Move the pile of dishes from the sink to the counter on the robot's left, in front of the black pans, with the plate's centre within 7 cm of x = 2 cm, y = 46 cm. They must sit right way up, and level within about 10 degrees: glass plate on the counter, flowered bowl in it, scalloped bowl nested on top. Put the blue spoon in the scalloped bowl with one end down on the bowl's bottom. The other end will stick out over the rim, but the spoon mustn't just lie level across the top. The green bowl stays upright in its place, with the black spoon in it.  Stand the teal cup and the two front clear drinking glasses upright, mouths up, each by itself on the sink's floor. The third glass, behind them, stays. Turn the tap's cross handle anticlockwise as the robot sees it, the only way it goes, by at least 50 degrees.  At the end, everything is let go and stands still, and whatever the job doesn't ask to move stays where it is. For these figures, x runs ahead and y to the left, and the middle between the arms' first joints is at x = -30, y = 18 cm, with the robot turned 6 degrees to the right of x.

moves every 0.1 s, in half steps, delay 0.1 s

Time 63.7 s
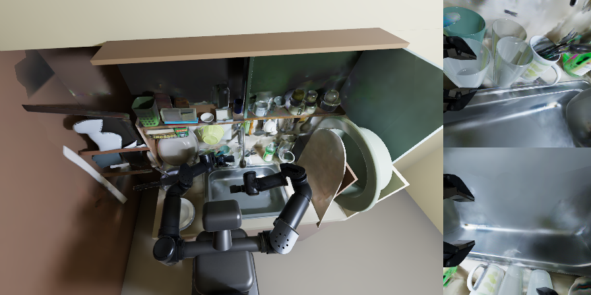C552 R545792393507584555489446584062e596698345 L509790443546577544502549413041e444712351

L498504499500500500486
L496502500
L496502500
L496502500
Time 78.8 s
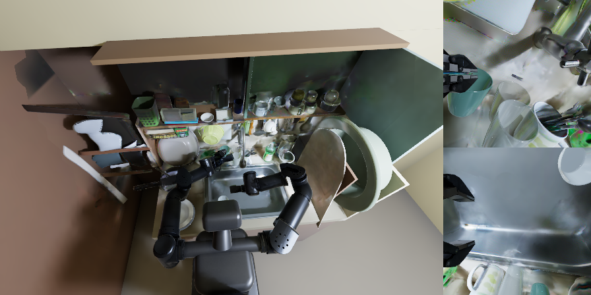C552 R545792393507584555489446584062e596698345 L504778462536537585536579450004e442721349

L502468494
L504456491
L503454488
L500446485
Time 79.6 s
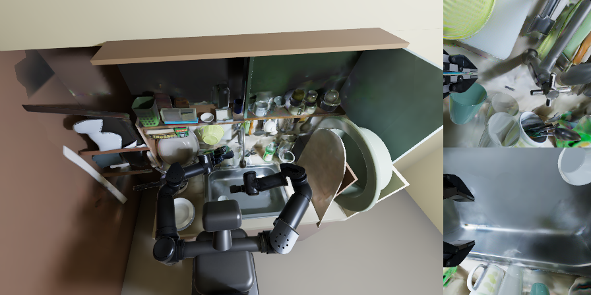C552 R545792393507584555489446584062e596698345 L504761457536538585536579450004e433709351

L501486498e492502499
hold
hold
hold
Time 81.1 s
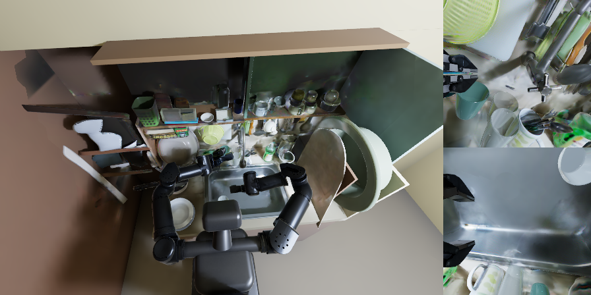C552 R545792393507584555489446584062e596698345 L502760450535537586536579451004e425707350

L485504433499502497497
L486504431
L481504431
L484504430
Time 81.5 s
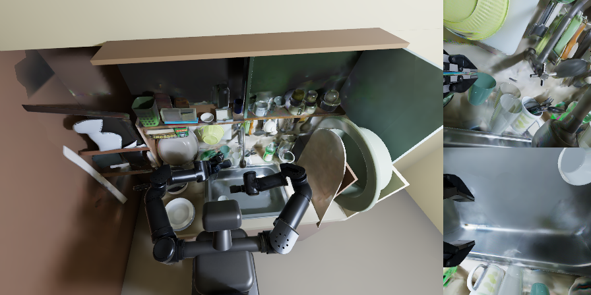C552 R545792393507584555489446584062e596698345 L498761436536537586537579450004e415706347

L491504459
L492504457e480486491
L484504441500502500497e471484488
L481506431
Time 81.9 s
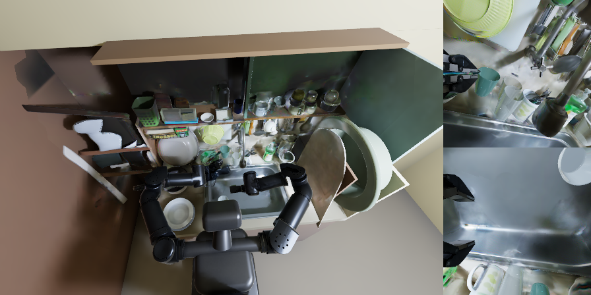C552 R545792393507584555489446584062e596698345 L496762425537537585537578450004e409705344

L487504460
L490504457
L483504443500500500497
L481510431498502499497
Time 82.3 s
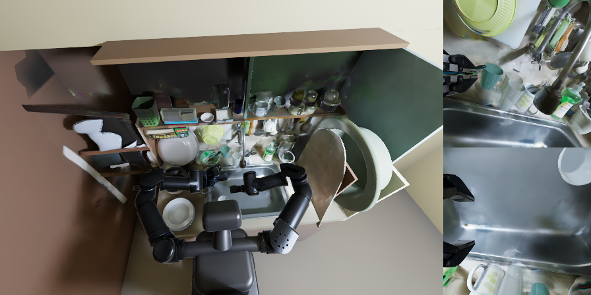C552 R545792393507584555489446584062e596698345 L493762414537537585536578450004e403704342

L489506459
L486508457
L478508443499502497497
L475514431e466490477
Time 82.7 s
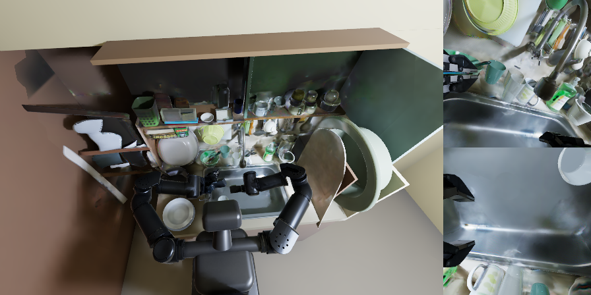C552 R545792393507584555489446584062e596698345 L489763403539537585537578449004e398704338

L485508459e483488489
L482506460500504500497
L472506447
L466514436496504498497
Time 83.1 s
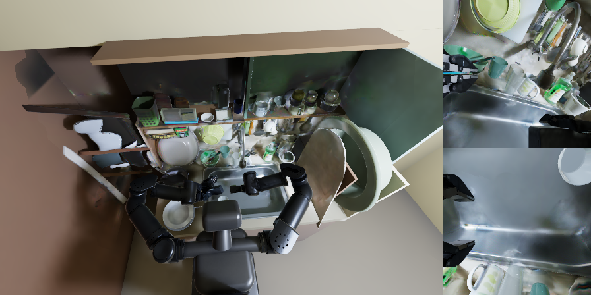C552 R545792393507584555489446584062e596698345 L485765393541537584536578448004e393704334

L481508462
L477506462
L470506448501504498497
L463514439499506497497
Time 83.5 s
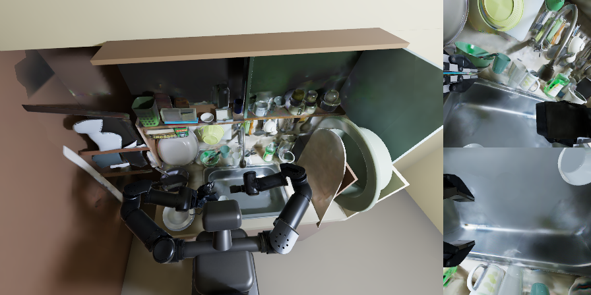C552 R545792393507584555489446584062e596698345 L480766383543537582536577447004e386704328

L475512461
L475510461496502498497
L469508450499504497497e465492450
L458516439496504498497e460494435
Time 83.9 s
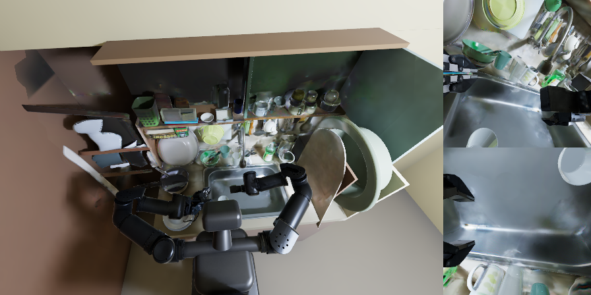C552 R545792393507584555489446584062e596698345 L475768373546536581535576445004e379705319

L474512463
L474510463496500498497
L469510450500504496497
L462518445
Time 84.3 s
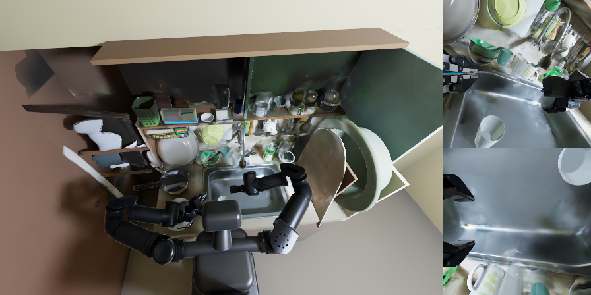C552 R545792393507584555489446584062e596698345 L469770364549536579534575444004e372705307

L467530456496500498497
L474534463496502498497
L481528479
L487528490e501498507
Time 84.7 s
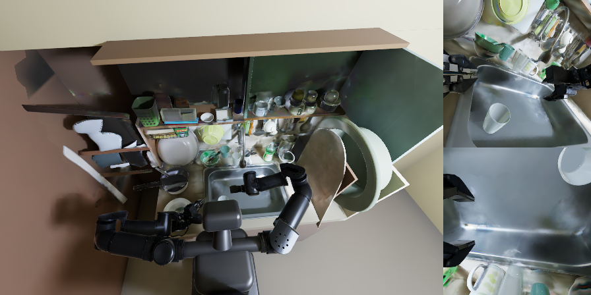C552 R545792393507584555489446584062e596698345 L463775355552537577534574442004e367708293

L494530493e506496526
L495534491
L497524492
L497520497
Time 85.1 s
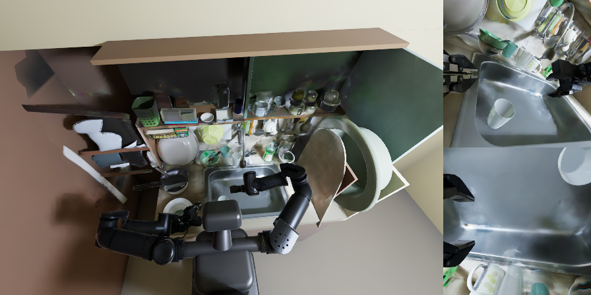C552 R545792393507584555489446584062e596698345 L462780354551537578535574442004e368708296

L497518497
L499516497
L499514497
L498514499
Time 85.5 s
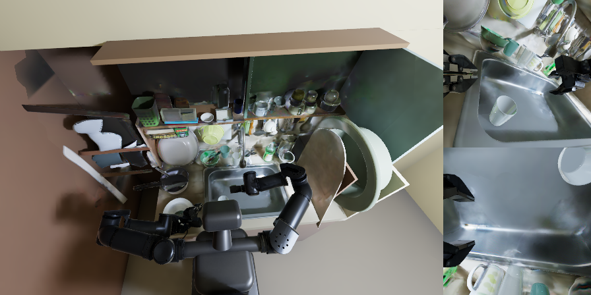C552 R545792393507584555489446584062e596698345 L462783353551537578535574442004e369709298

L496516498
L497518497
L495516496
L495512496
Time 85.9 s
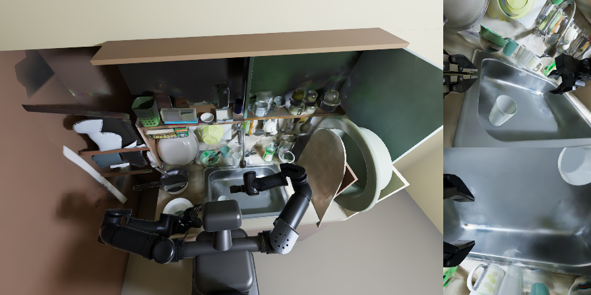C552 R545792393507584555489446584062e596698345 L462785353552536578535574443004e369710299

L494510498
L494510498
L494510498
L494508498
L494508498
L494508498
L497508497497500501531
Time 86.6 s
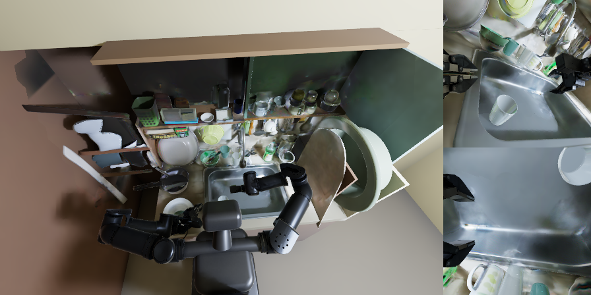C552 R545792393507584555489446584062e596698345 L462785353552536578535574443004e369710299

L497508497497500501531
L497502501500500500523
L499500502500500500507
hold
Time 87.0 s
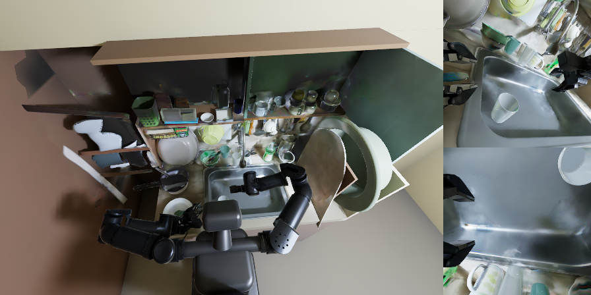C552 R545792393507584555489446584062e596698345 L461786353551537577534574442034e369710300

hold
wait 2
L526498506
L548496510
L559478510501504503500
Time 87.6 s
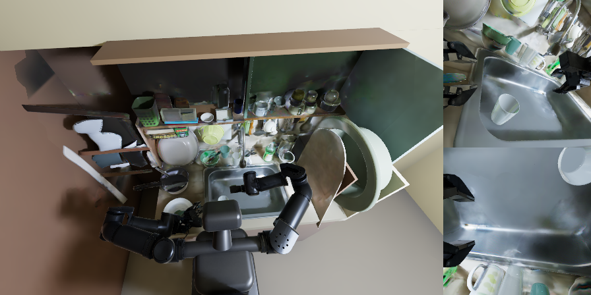C552 R545792393507584555489446584062e596698345 L463786354550538578535574442035e371710303

L554462510500502504500
L512432507500502511500
L471412501497504516500
L438432502500498515500e454448389
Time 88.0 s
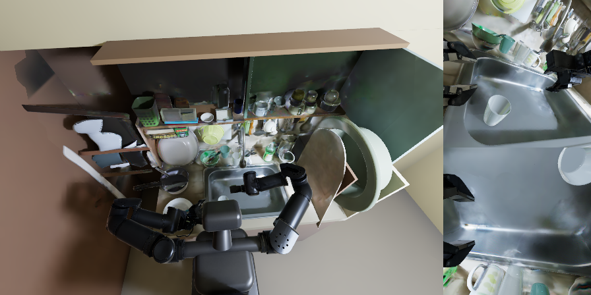C552 R545792393507584555489446584062e596698345 L468778355549544576527574439035e373708308

L431458499504498510500e458496348
L424482494500496511500
L450484496500496506500e499426467
L437482499502498512500e520368504
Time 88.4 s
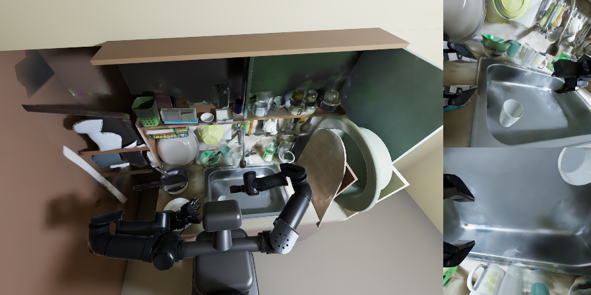C552 R545792393507584555489446584062e596698345 L457771354545548575522576439035e367698289

L422484500503498514500
L416490497500498515500
L441496497498498510500
L444496498500498511500
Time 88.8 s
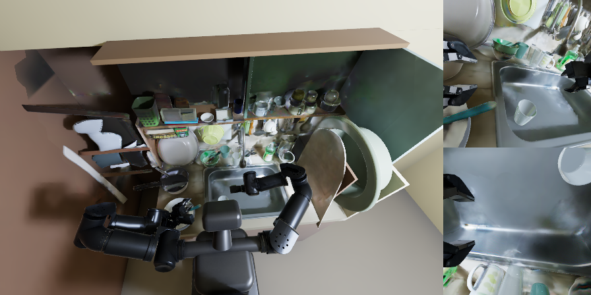C552 R545792393507584555489446584062e596698345 L445768352542551575517577439035e373673290

L443494496500500511500
L441494495498500510500
L450496494499498508500
L462498497500498506500
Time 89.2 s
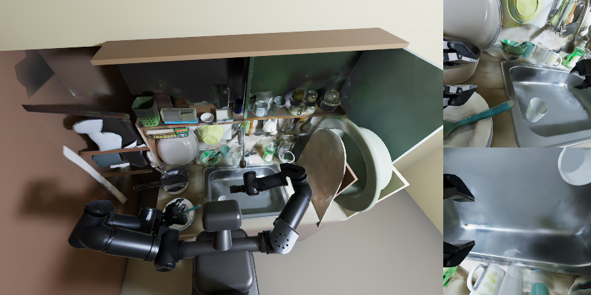C552 R545792393507584555489446584062e596698345 L434767351539554575512577438035e379662288

L471498496500500504500
L475498498500500504500
L478498500e517482507
L483498499500500504500e516484509
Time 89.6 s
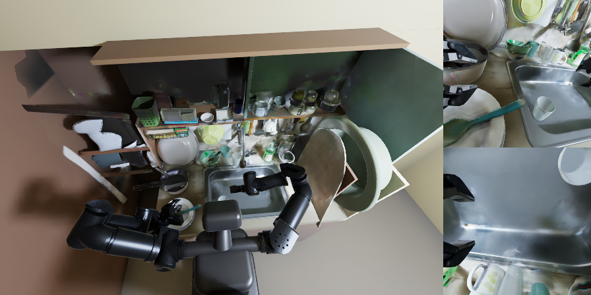C552 R545792393507584555489446584062e596698345 L429766351537555575510578438035e381658287

L484502497
L486500498
L484500497499498502500
L484500497
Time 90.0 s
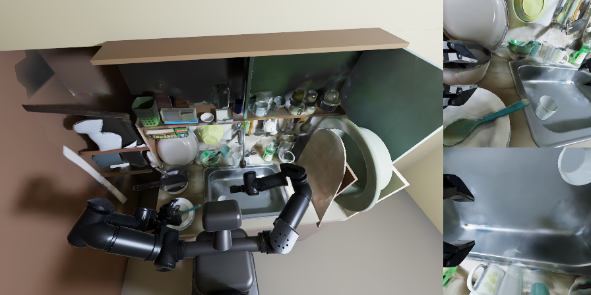C552 R545792393507584555489446584062e596698345 L427766350536556575509578438035e383655288

L492498499
L496500500
hold
hold
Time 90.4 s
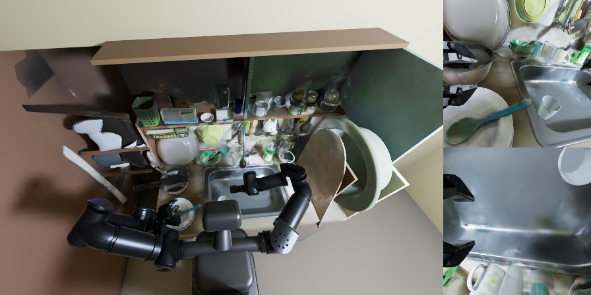C552 R545792393507584555489446584062e595697346 L425766350535556575509578437035e384655288

R485486511497500497500
R468474519493498495500
R442450540494496493491
R431440549493496491491
R419430557496494490489e400424527
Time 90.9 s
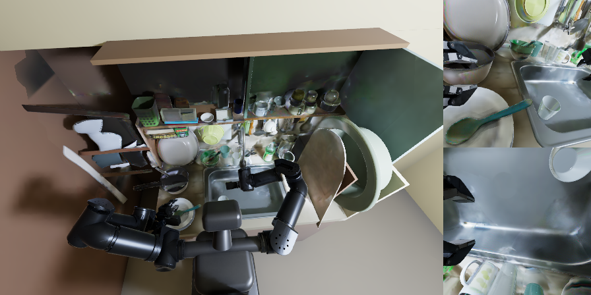C552 R538787396510587549486453587057e586692349 L425766350535556575509578438035e384655288

R421428558494494489494e393420518
R422426560495492487491
R423428559495494487494
R424430557495494487495
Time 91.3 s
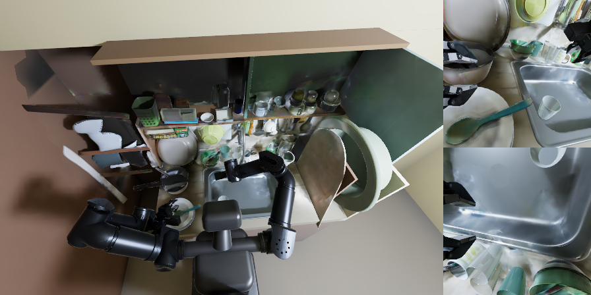C552 R522774407515589542479461590046e566679353 L425766350535556575509578438035e384655288

R423430559494494489500
R457458549496496490500
R491484542497496492500e479510504
R510502533494496493500e499522508
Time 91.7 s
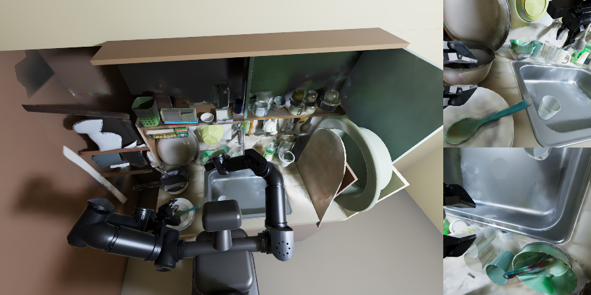C552 R510763417521590539472468590043e550673352 L425766350535556575509578438035e384655288

R506508526493498495500
R506506526494498493500
R505504528494496493500
R506504522495498496500e502524510
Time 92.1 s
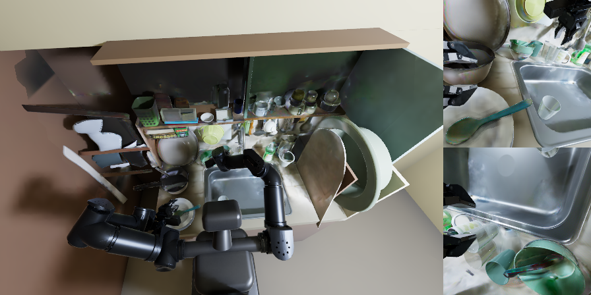C552 R511763423524591535468473591043e548676353 L425766350535556575509578438035e384655288

R512508518497500497500e512530512
R514520513494500498500
R518520514494498498500
R521516518495498496500
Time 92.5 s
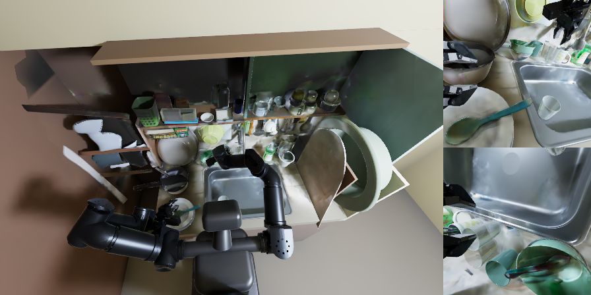C552 R513765427526591533466477591043e549680354 L425766350535556575509578438035e384655288

R523516518495498496500
R521516518495498496500e516532509
R521516518495498496500e518536510
R517522511494498500500
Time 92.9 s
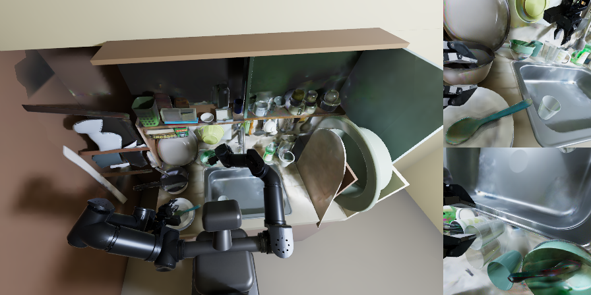C552 R517767431529591531463480591043e550684355 L425766350535556575509578438035e384655288

R516518513494498498500
R519514517495498496500
R519514517
R518514514497498497500e508530506
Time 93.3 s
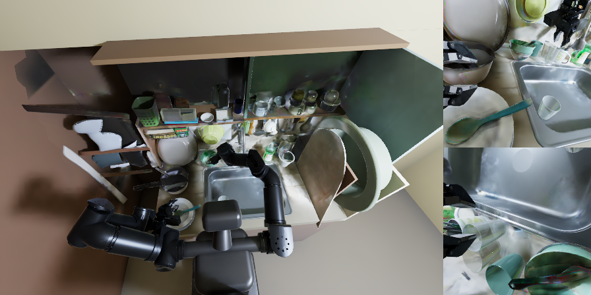C552 R520770434529591529461484591043e551688356 L425766350535556575509578438035e384655288

R516514513495498496500e510532507
R511520509494500500500
R511514509
R511510509496500498500
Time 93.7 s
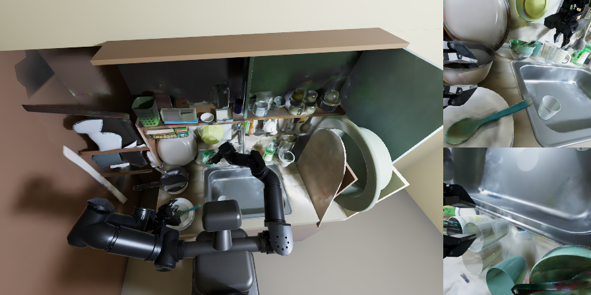C552 R523772437531591527460487591043e552693357 L425766350535556575509578438035e384655288

R511510509
R509510508499498497500
R507508503e510522502
R507506503e510524502
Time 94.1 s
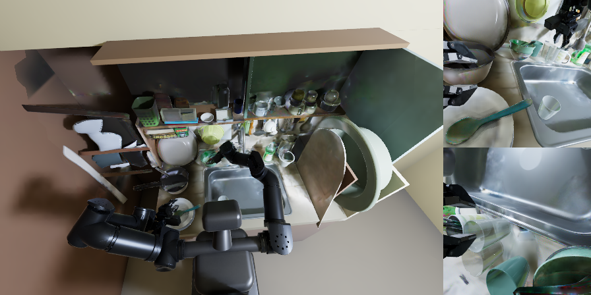C552 R525773439532591526459488590043e551695357 L425766350535556575509578438035e384655288

R506512502495502502500
R505510504
R505506504498498499500
R505508504
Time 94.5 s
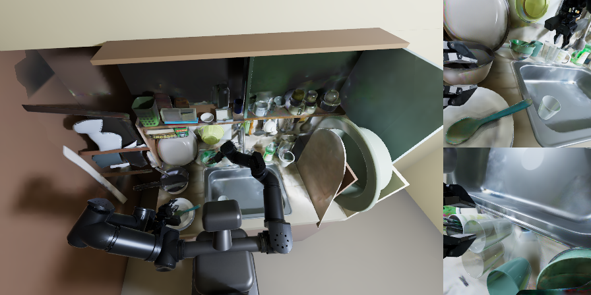C552 R526774440532591525459490591043e552698358 L425766350535556575509578438035e384655288

R508506506
R508508506499500497500
R507506505e502524501
R507508505497498497500e504524502
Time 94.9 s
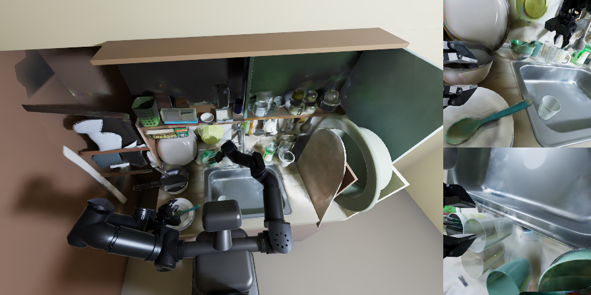C552 R527774441533591525458491590043e551699358 L425766350535556575509578438035e384655288

R504514502
R506508502
R504504502
hold
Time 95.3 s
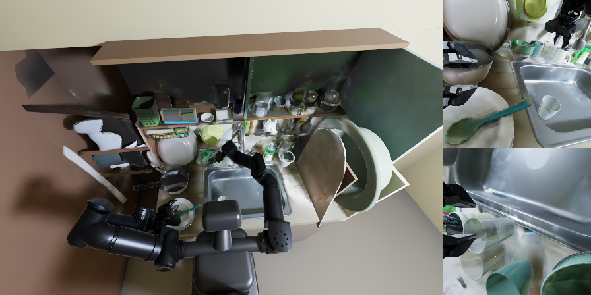C552 R529775442534591524457492590043e552702358 L425766350535556575509578438035e384655288

hold
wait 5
R506510502
R514520504
R513518501
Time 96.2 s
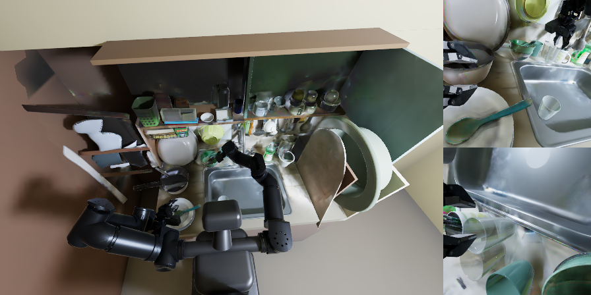C552 R529777443533591524457492590043e552703358 L425766350535556575509578438035e384655288

R513520501
R511524505
R510518502
R507518503
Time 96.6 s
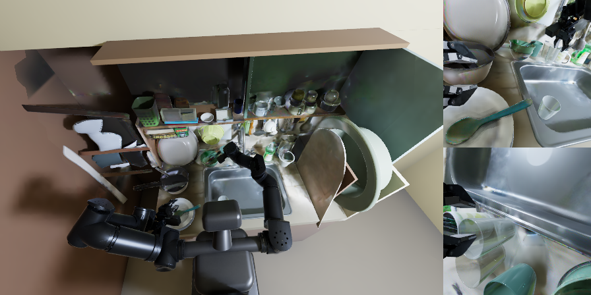C552 R532781443533591524457492590043e552705358 L425766350535556575509578438035e384655288

R507522505e494530498
R506520502e498526499
R503526497
R507524503
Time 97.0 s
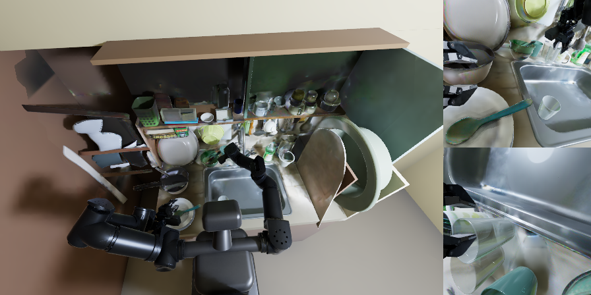C552 R533784444534591524457492590043e552709358 L425766350535556575509578438035e384655288

R505516498498500499483
R504506491498500499483
R503500493500500500477
R503498499500500500485
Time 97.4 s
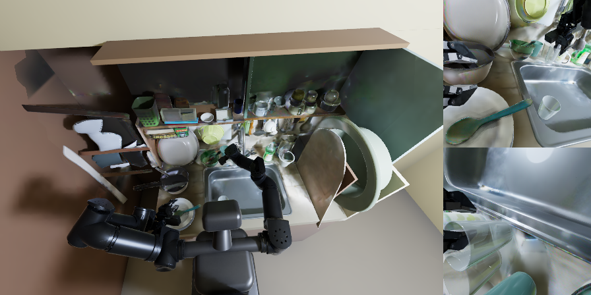C552 R534787444533591523457493590025e552711357 L425766350535556575509578438035e384655288

R502496501501500498492
hold
hold
hold
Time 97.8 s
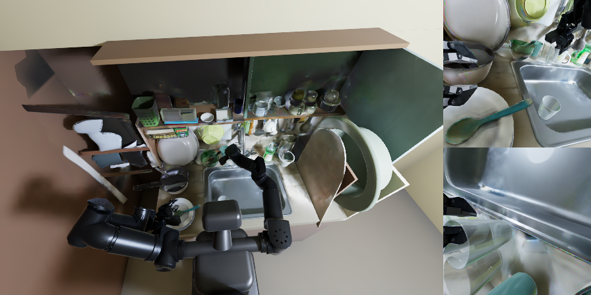C552 R535787443534591524457493590015e552710358 L425766350535556575509578438035e384655288

hold
R500500500500500500495
R498500499500500500495
hold
hold
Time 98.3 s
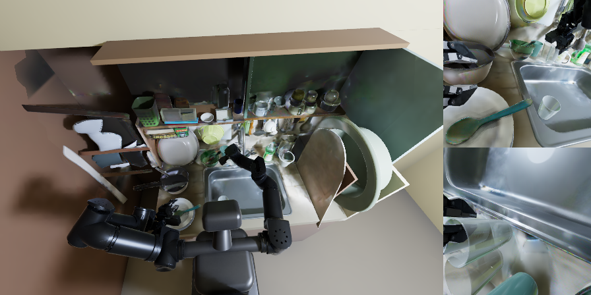C552 R535787444534591524457493590010e552710358 L425766350535556575509578438035e384655288

hold
hold
R500500500500500500490
R500500500500500500490
R500500500500500500491
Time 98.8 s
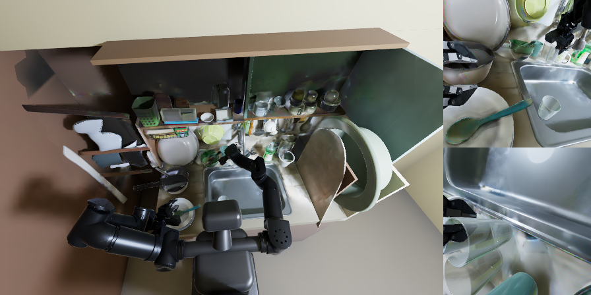C552 R535787444534591524457493590010e552710358 L425766350535556575509578438035e384655288

R500500500500500500491
R500500500500500500491
R491494496
R482486492
R476482490
R475480492
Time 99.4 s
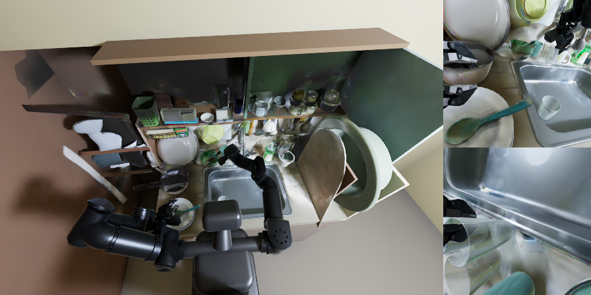C552 R532785442534591523457493590009e552709358 L425766350535556575509578438035e384655288

R474478494e504498500
R474476494e502500501
R476484490
R478484491
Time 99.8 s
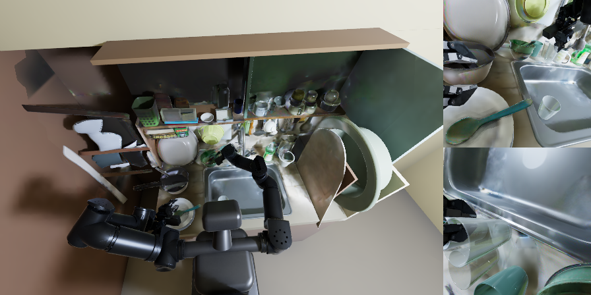C552 R528782440534591523457493590009e552708358 L425766350535556575509578438035e384655288

R487486499
R494492504
R498496504
R498496504
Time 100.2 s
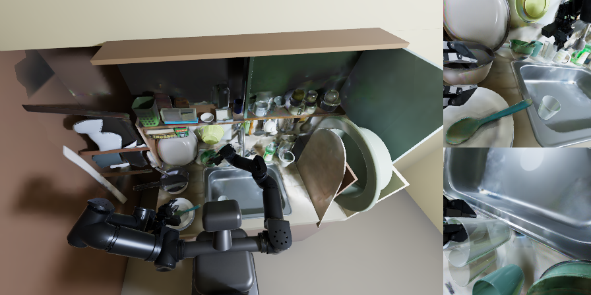C552 R525780439534591523457493590009e552707358 L425766350535556575509578438035e384655288

R498496504
R499496502
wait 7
R492498492
R485494483
R481492479
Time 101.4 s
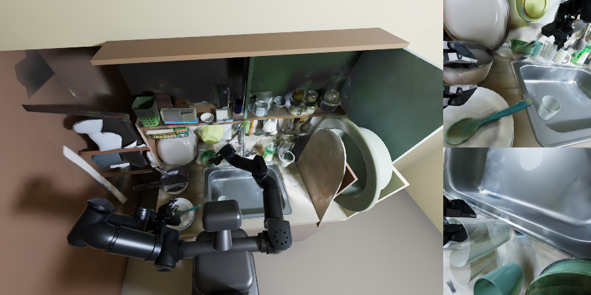C552 R525779438534591524457493590009e552707358 L425766350535556575509578438035e384655288

R481490479
R487492486
R491496481
R496500474
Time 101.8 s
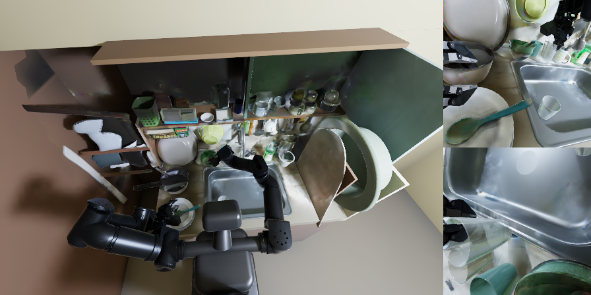C552 R521778434534591524457493590009e554705358 L425766350535556575509578438035e384655288

R493502471499500502491e524504499
R495500472e524506499
R494506467
R494506467
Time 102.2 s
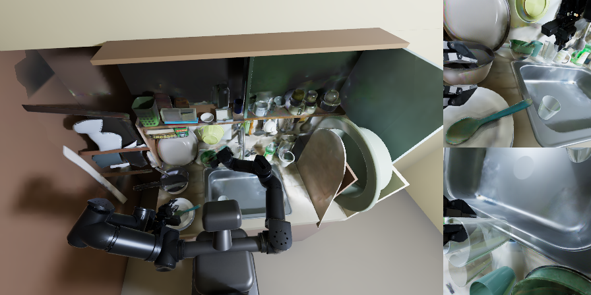C552 R520777429533591524457492590009e557705358 L425766350535556575509578438035e384655288

R494504474
R499504476
R505508474
R508510471497500501491
